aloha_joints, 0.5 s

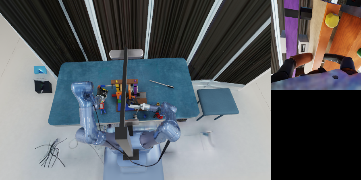R joints 55 -113 -15 -35 -108 87 -95, 392 -1 138, 96 26 14, -23 96 -17, 18, tips 4 104 104, -8 122 133, -13 79 74, -29 85 66, -47 88 59. L joints -105 -66 38 -124 8 49 183, 457 249 233, 94 19 29, 29 5 -96, 18, tips -4 105 105, 14 126 134, 23 76 91, 36 82 75, 55 87 71. Camera -157 -29 1265, 47 -2 -88, -5 -100 -1
[-1.826, -1.149, 0.660, -2.164, 0.148, 0.853, 3.201, 0.17, -0.004, 0.105, 0.105, 0.014, 0.126, 0.134, 0.023, 0.076, 0.091, 0.036, 0.082, 0.075, 0.055, 0.087, 0.071, 0.963, -1.977, -0.270, -0.606, -1.888, 1.516, -1.652, 0.17, 0.004, 0.104, 0.104, -0.008, 0.122, 0.133, -0.013, 0.079, 0.074, -0.029, 0.085, 0.066, -0.047, 0.088, 0.059]

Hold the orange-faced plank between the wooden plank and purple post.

[-1.831, -1.152, 0.656, -2.165, 0.146, 0.854, 3.201, 0.00, -0.004, 0.105, 0.106, 0.014, 0.126, 0.134, 0.023, 0.076, 0.091, 0.036, 0.082, 0.076, 0.055, 0.087, 0.071, 0.951, -1.998, -0.273, -0.573, -1.891, 1.528, -1.650, 0.00, 0.004, 0.104, 0.104, -0.008, 0.121, 0.133, -0.013, 0.079, 0.074, -0.029, 0.085, 0.066, -0.047, 0.088, 0.059]
